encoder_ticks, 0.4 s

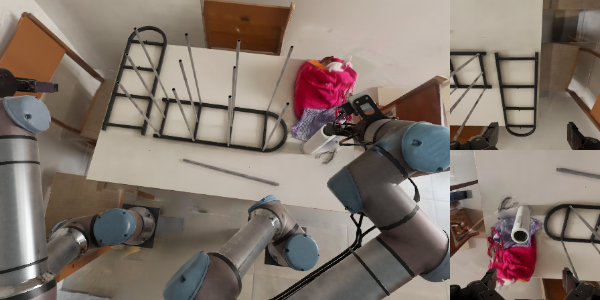R joints 44 -130 112 -94 -71 -43, 359 -365 415, 48 -3 -87, -2 100 -4, 88. L joints 108 -114 105 -108 -99 18, 375 531 424, 48 -2 -88, 2 100 -1, 88. Camera 65 -54 1035, 29 4 -96, 13 -99 0
2550,573,3323,977,1238,1557,88,3280,752,3244,814,918,2249,88

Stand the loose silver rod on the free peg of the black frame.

2689,475,3448,1000,1135,1465,77,3280,752,3244,814,918,2249,88
